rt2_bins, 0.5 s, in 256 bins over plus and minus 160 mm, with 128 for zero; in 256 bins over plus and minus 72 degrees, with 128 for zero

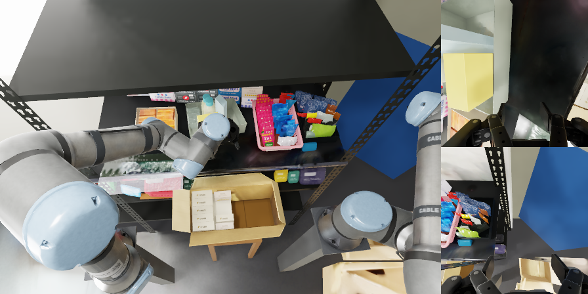R 263 -624 317, 49 -1 -87, 1 -100 2, 87. L 344 49 89, 38 14 -91, -90 -19 -40, 57. Camera -185 24 967, 50 -3 -86, -10 -100 -2

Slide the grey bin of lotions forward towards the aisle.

0 128 128 128 128 128 128 1 161 63 124 126 127 122 108
